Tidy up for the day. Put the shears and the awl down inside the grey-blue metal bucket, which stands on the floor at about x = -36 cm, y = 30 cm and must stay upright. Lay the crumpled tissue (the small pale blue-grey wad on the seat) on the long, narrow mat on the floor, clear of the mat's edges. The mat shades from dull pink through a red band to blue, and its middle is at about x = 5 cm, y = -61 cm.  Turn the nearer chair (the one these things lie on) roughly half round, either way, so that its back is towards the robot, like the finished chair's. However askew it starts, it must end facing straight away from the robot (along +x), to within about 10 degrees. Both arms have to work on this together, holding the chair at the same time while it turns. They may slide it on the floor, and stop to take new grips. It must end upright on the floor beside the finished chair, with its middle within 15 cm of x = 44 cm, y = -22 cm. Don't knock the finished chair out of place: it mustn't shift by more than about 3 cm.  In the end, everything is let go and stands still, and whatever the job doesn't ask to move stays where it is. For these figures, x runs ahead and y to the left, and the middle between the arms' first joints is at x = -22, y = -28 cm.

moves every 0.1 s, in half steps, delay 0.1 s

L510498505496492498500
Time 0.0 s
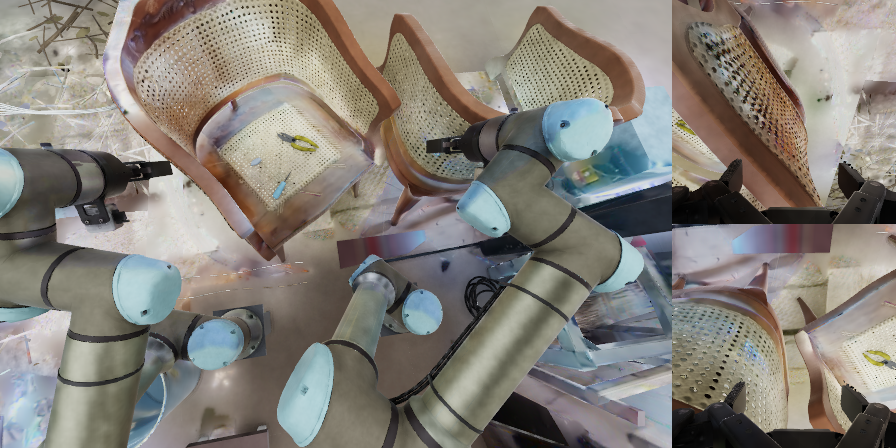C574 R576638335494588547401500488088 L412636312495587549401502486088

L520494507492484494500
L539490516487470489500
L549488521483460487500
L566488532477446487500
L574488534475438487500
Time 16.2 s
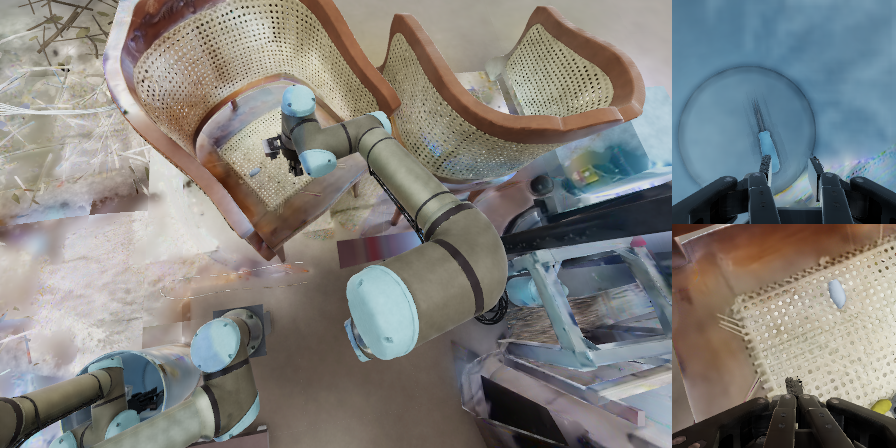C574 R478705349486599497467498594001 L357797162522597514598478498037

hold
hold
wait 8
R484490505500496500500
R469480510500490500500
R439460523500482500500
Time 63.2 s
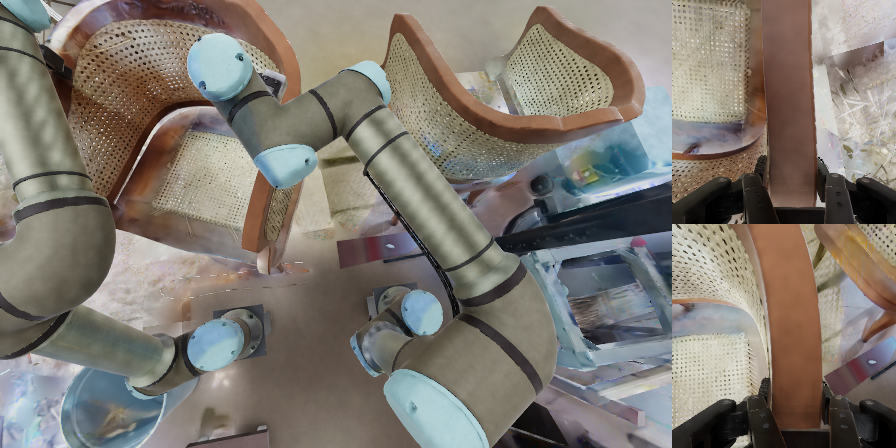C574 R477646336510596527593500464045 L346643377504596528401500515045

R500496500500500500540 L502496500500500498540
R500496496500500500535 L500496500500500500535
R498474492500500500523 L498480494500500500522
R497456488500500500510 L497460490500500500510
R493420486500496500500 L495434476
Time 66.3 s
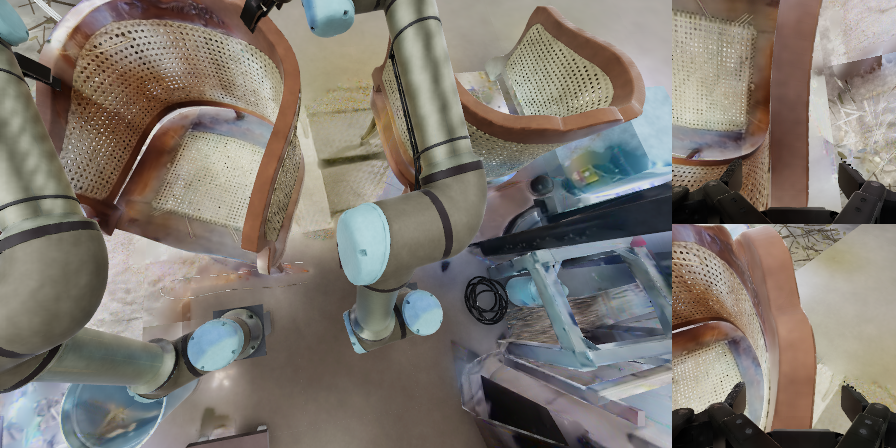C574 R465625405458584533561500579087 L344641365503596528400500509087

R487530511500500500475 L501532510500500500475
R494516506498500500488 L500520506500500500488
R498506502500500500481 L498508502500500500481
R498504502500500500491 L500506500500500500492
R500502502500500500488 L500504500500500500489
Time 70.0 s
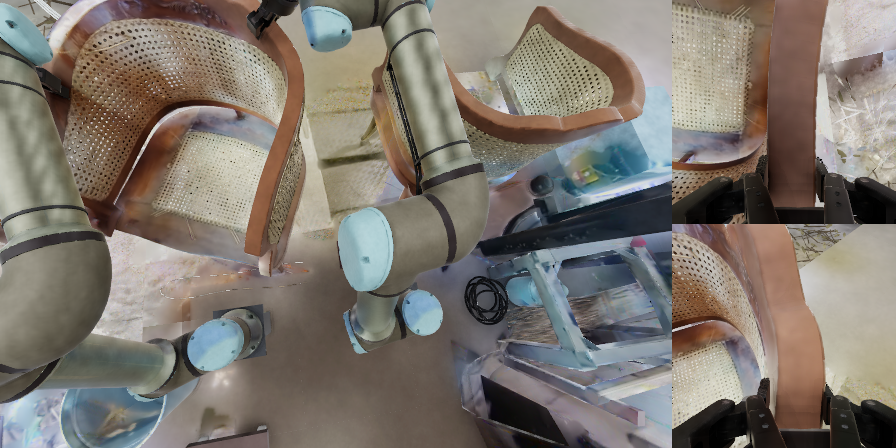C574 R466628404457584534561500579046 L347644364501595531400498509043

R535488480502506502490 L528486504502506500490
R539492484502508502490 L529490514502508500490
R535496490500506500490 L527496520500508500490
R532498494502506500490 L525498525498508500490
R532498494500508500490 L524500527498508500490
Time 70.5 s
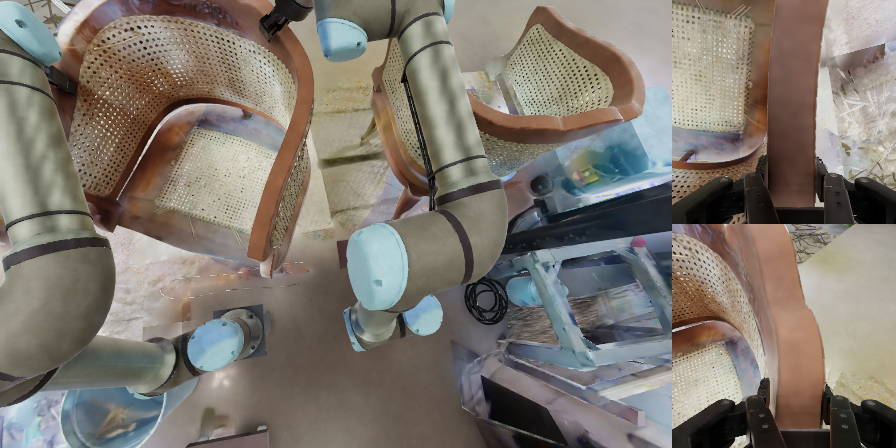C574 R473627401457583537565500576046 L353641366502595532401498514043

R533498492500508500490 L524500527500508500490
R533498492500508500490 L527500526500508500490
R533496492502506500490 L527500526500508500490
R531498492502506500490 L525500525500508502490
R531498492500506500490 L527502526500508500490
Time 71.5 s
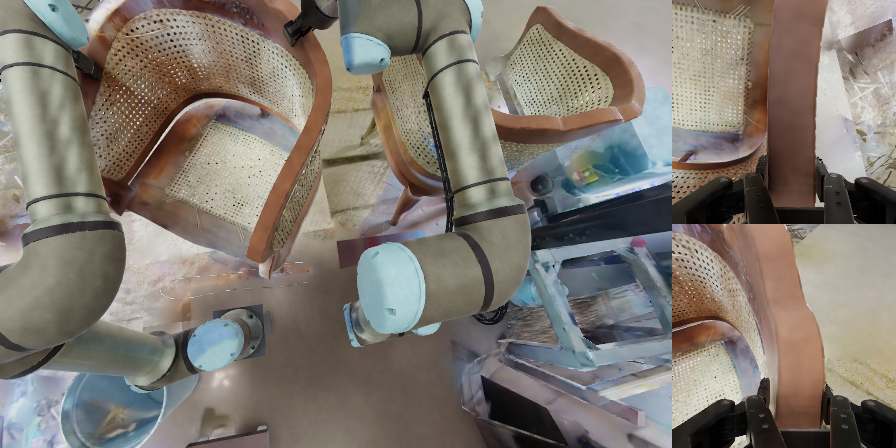C574 R488627398462583542574499568046 L364641378506595532403498525043

R531496488502506500490 L529500524500508500490
R531496488502508500490 L529502524500508500490
R531496488502508500490 L529502524500508500490
R531498488500508500490 L529502524498508500490
R529498488500506500490 L529500522500508500490
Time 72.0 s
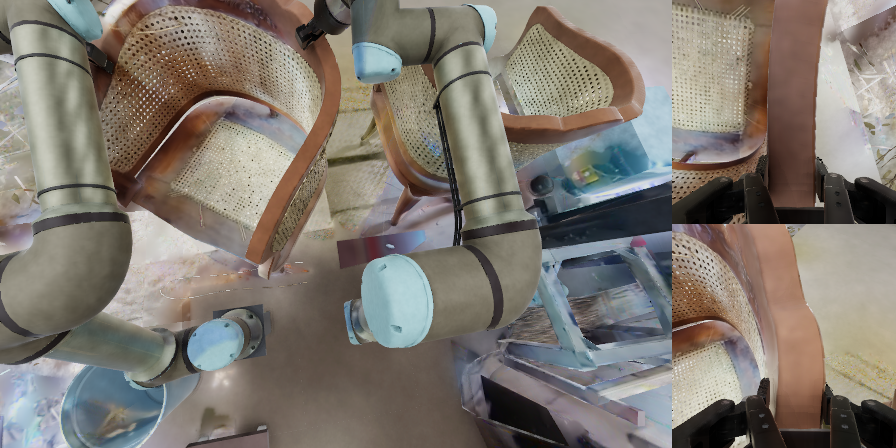C574 R495627396465583544578499563046 L370641383508595531405498531043

R531498488500506500490 L531502522500508500490
R529498488500506500490 L531500522500508500490
R529498486500508500490 L531502522498508500490
R527496486500506500490 L529502520498506500490
R527496486502506500490 L529500518500506500490
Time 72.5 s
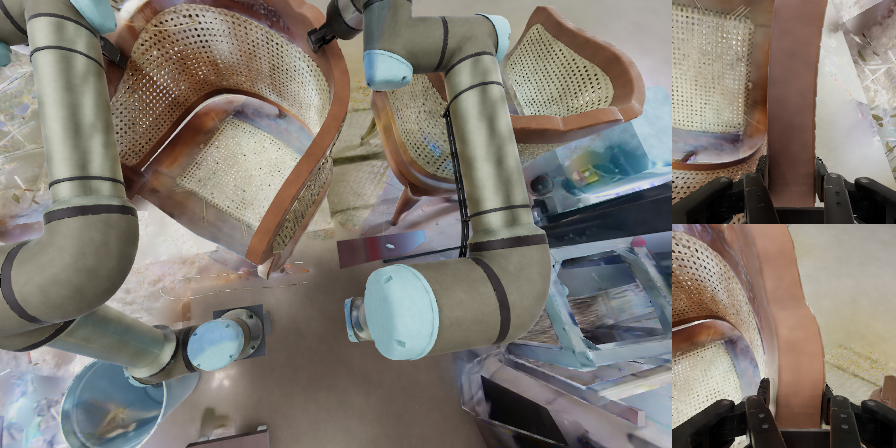C574 R502627394468583546581499559046 L376641388510595530407498537043

R519498491 L521502513
R513496491502502500490 L515502511500504500490
R504498496 L508502504
R500496496 L504502502
R498496498
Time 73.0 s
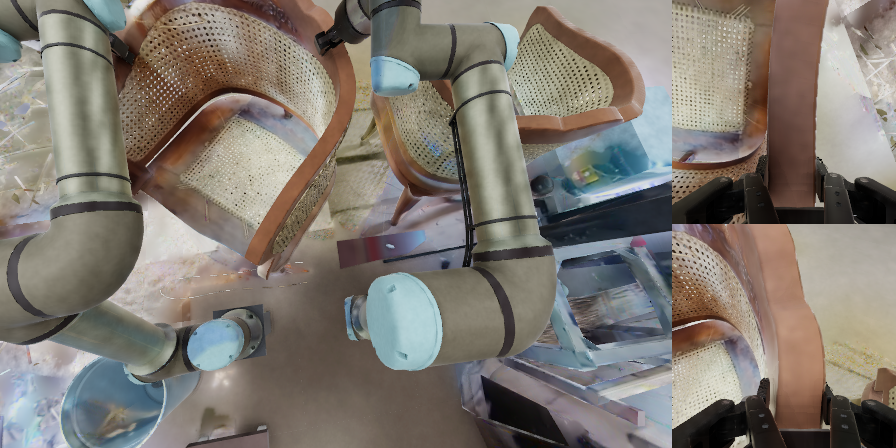C574 R506627393469583547583499556047 L380641391510595530408497539043

R498496498
R498498498
R498498498
R498496498
R498496498
R498496498
R498496498
R498498498
R498498498
R498496498
R500498496 L502502500
R502498494500502500490 L504502502
R513498491500504500490 L514502509498504500490
R521498489500506500490 L521502515498506500490
R527498486500506500490 L529500518500508500490
R527498486500506500490 L529500518500508500490
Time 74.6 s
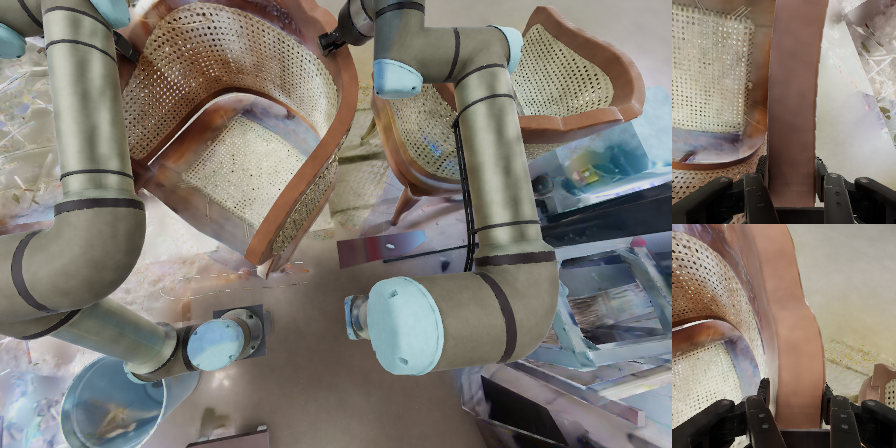C574 R509627391470583548584499554046 L383641393511595530409498541043

R529498484500508500490 L531500518500508500490
R529498484500508500490 L531502520498508500490
R529498482502508500490 L531500518500508500490
R527498482502506500490 L531500518500508500490
R527498482502506500490 L531500516500508500490
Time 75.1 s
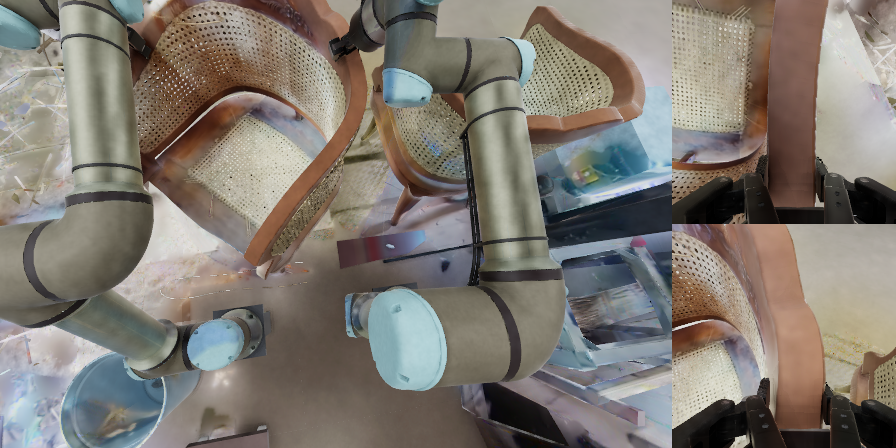C574 R515627388473583549587499549046 L390641397513595529412498547043

R527498484500506500490 L533502518500508502490
R527498482500508500490 L533502516500508502490
R527498482500508500490 L533500516500508500490
R527498480500506500490 L533500516498508500490
R527498482500506500490 L533502516498508500490
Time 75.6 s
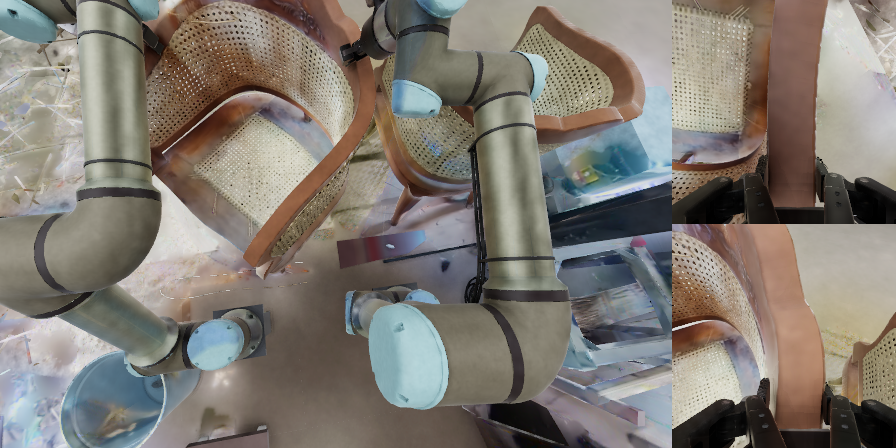C574 R522627385476583551590499544047 L397641401514595528415497552043

R527498480500506500490 L533502514500508500490
R525498479500508500490 L533502514500508500490
R527498480500508500490 L533500514500508500490
R525498479500508500490 L533502514498508500490
R525498479502506502490 L533502512500508500490
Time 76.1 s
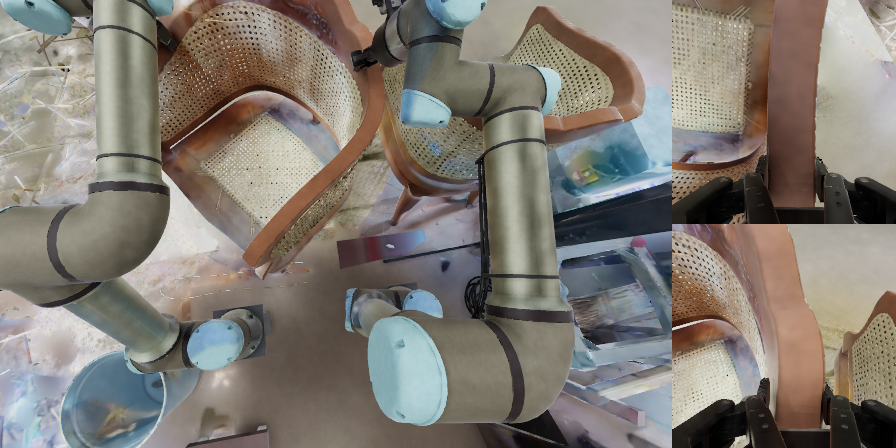C574 R528627381480583552592499538047 L404641404516595527418498557043

R525498479502506502490 L533502512500508500490
R525498479502506500490 L533502512500508500490
R523498479500508500490 L533502510498508502490
R525500479500508500490 L535502512498508502490
R525500481500508500490 L535504514498508502490
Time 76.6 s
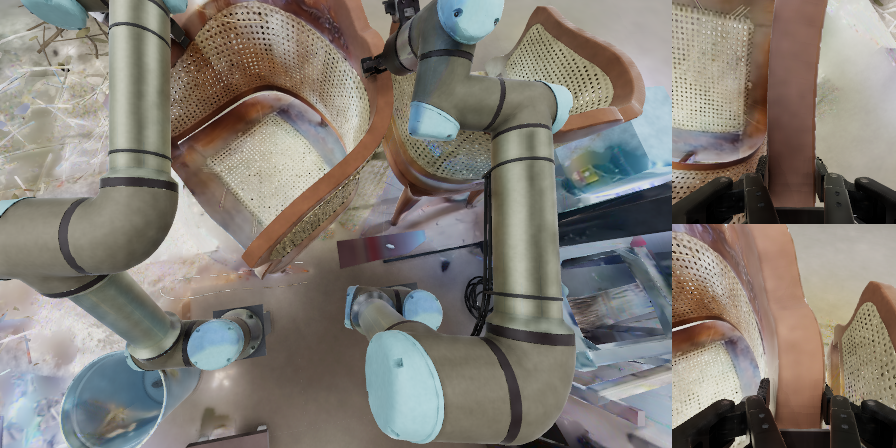C574 R534627376482583553594499533046 L412641407518595526421498562043

R521502487500506500490 L533508518498506500490
R520504493498506500490 L531510522498506500490
R516506499 L525512521
R510506503 L517512519498504500490
R502504504 L507508510
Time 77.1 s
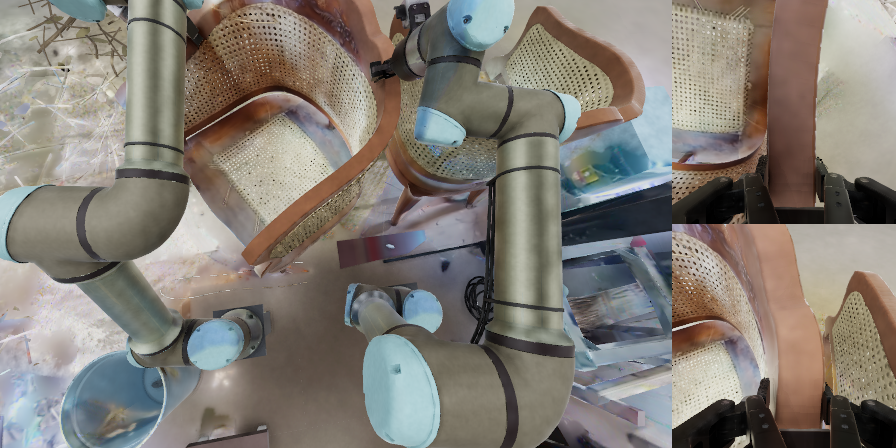C574 R539628375485583553596499528046 L419643412519595525424498565043

L502506504
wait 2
R500502504498500500490 L500504502
R500504508 L500508506496500500490
R499506510 L501508510
R498504508 L500508508
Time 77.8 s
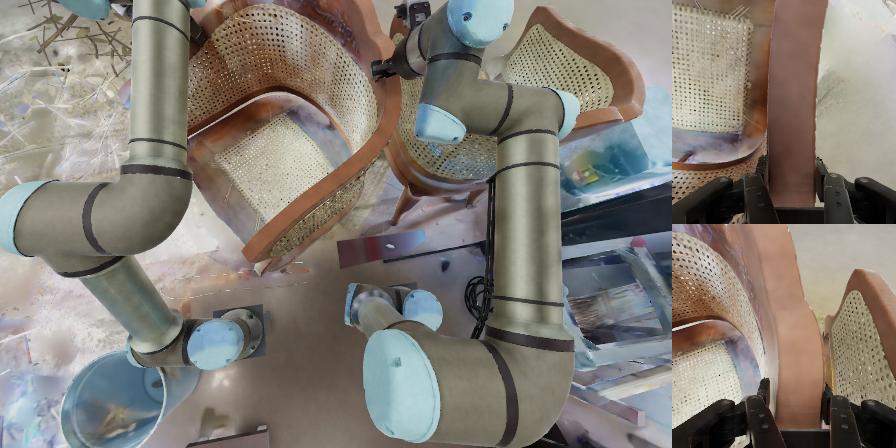C574 R540629376485584553596500528046 L419644413519595524425499566043

R498502508 L500506506
R498502506 L500506504
R498502506498500500490 L500504504
R498502506 L500504504
R498502506 L500504506
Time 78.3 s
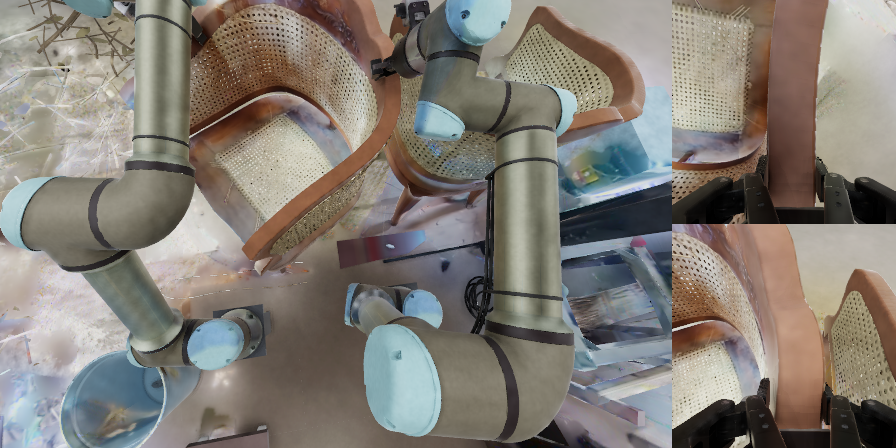C574 R540630378485584552596500528046 L419645415519595523425499566043

R498500504 L500504504
R498498502500500500540 L500502504498502500540
R498498500500500500540 L498500500498500500540
R498496498500500500540 L498498500498500500540
R500496498500500500530 L498498498500500500536
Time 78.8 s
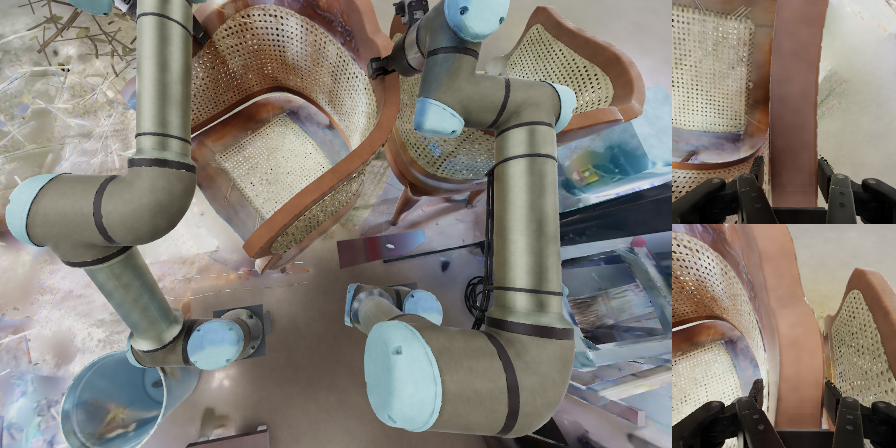C574 R540630378485584552596500528064 L420646416520596522425500566058

R503478486500500500517 L492474494500500502524
R505460478 L489458489500500502511
R510434469500498500500 L485426477502500500500
R510422469500496500500 L488422469504500500500
R502408492500488500500 L510416438510502501500
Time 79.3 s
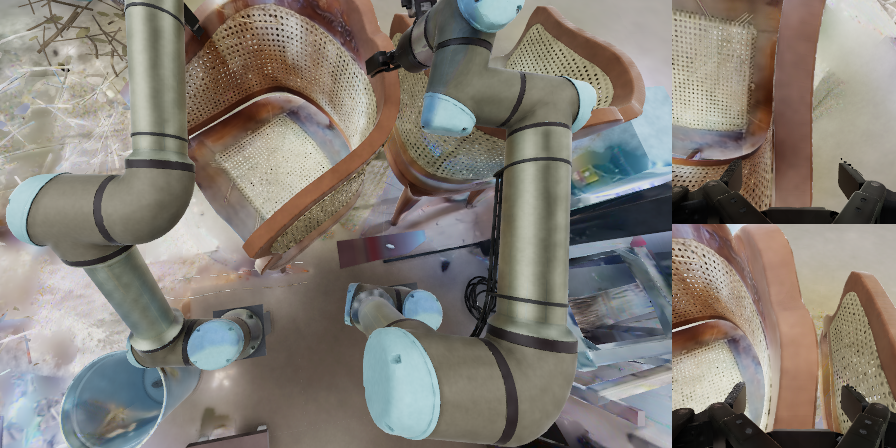C574 R541622374485585551596500528088 L418637413519596522425500566088

R495404520500480500500 L529416412514502501500
R480402569498468500500 L561430383514506501500
R470406596498460500500 L575438376510506503500
R459428620500456500500 L590454369504508502500
R455448624500458500500 L594458369502508502500
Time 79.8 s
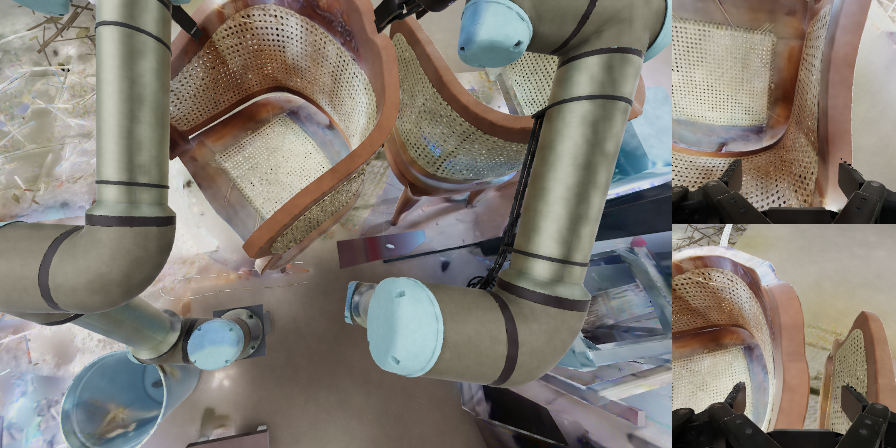C574 R537601385475585546588500548088 L429621391520594529427494568088

R456490610500468500500 L597468371500510500500
R457514594500476500500 L601472374498510502500
R467540558500488502500 L603476374496510502500
R476538541 L605480374496510502500
R489528515 L605482374496510502500
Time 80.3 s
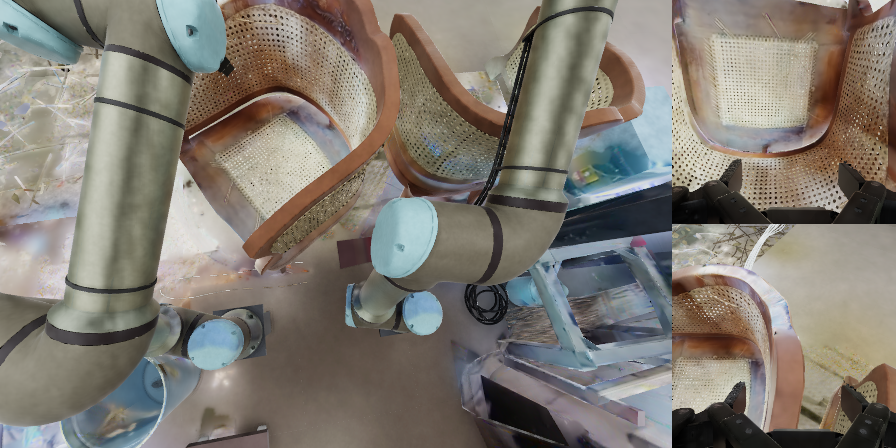C574 R528600406465585540576500565088 L452614362521594527433494574088

R494514508 L605486374496510502500
R500504502 L607490374496510502500
L607494376496510500500
L609502378494510500500
L611508380494510500500
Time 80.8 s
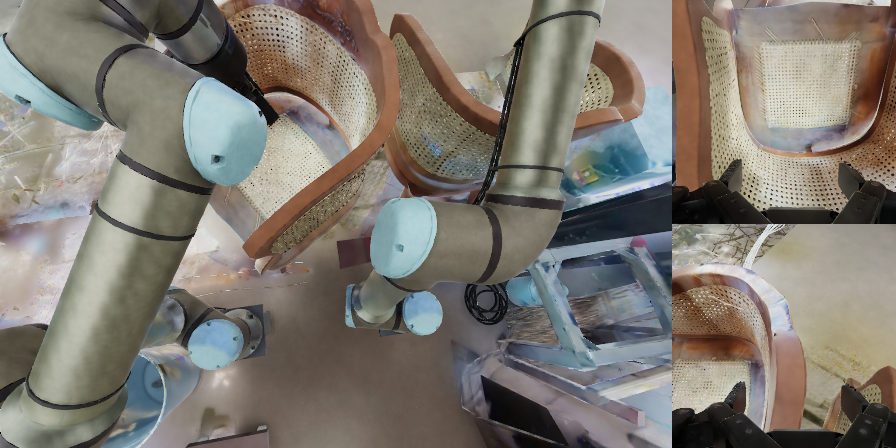C574 R527603407465585540576500565088 L477611333523595522439497579088

L611526388494510502500
L608538398496510500500
L590560427496508500500
L573574452498506500500
L543572484
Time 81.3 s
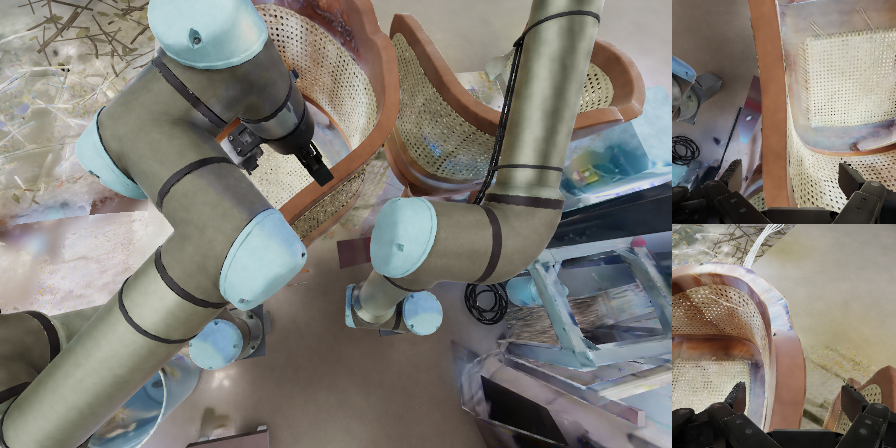C574 R527603407465585540576501565088 L500619311525596516445500584088

L526562497
L508534506
L504516502
hold
hold
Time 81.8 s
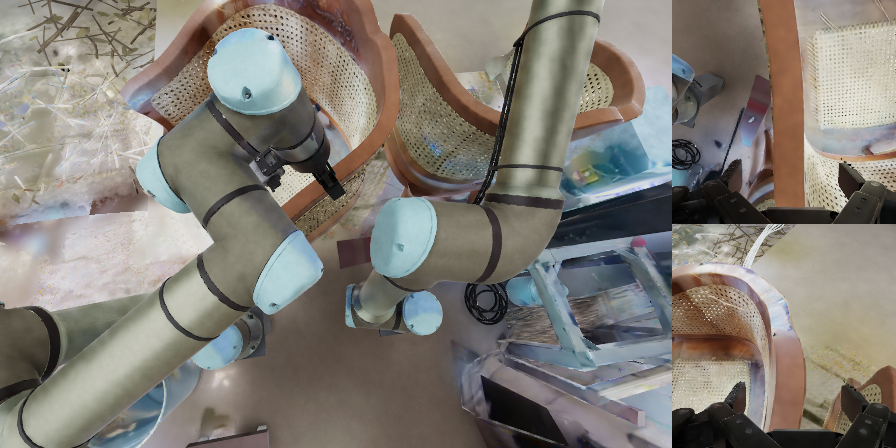C574 R527603407465585540576501565088 L505629310524596515446500584088

R492516508 L504518506
R485532515 L509536511
R472560528500498500500 L517566515
R468574534 L521582517500498500500
R468570532500498500486 L519578515500498500485
R477554523500500500486 L515562511500498500485
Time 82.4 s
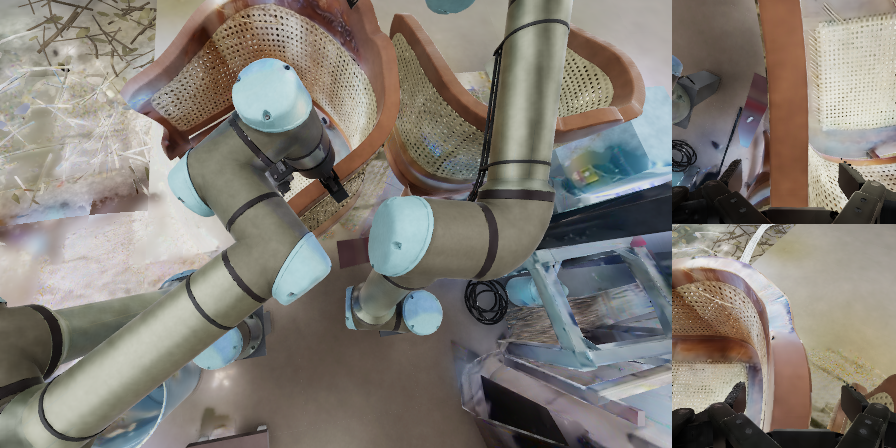C574 R523613412465584540576500566087 L508640312525596516445500584087

R487528513500500500474 L508534506500500502475
R494516506500500500487 L504520504500500502488
R498504502500500500480 L500506502500500500481
R498502500500500500492 L500502502500500500492
R498500500500500500488 L500502500500500500488
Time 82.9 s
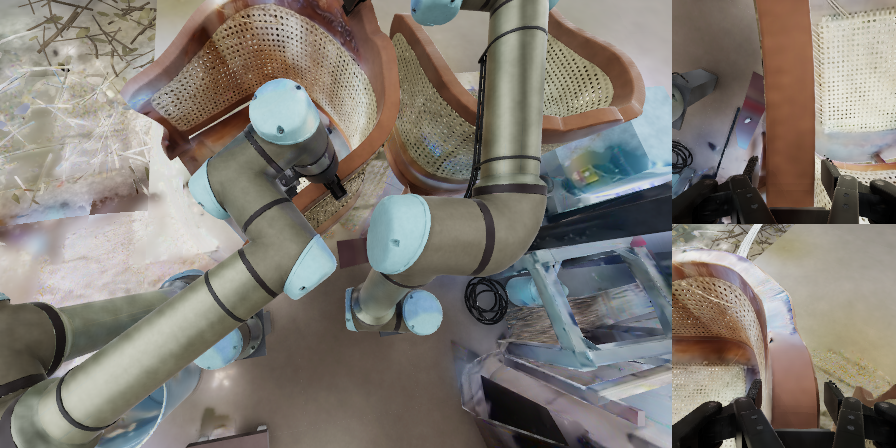C574 R520619415465584540576500565057 L510646313524596516445500584057

hold
R498500500500500500493 L500502502500500500492
hold
R500500500500500500493 L500502500500500500494
hold
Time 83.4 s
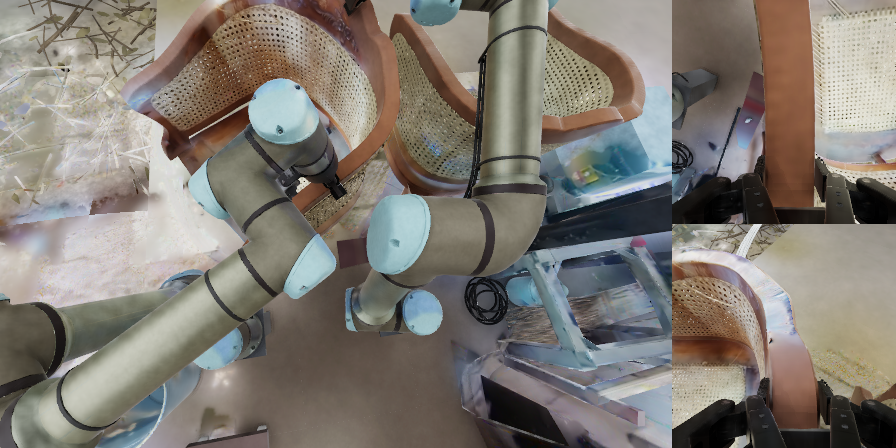C574 R520619415465584541576500565046 L510646313524596516445500584045

R498502498500498500493 L500502500500500500494
R498502498500498500493 L500502500500500500495
R498502498500498500460 L500502500500500500460
R498502498498500500460 L500502500500500500460
R498502498498500500460 L500502500500500500460
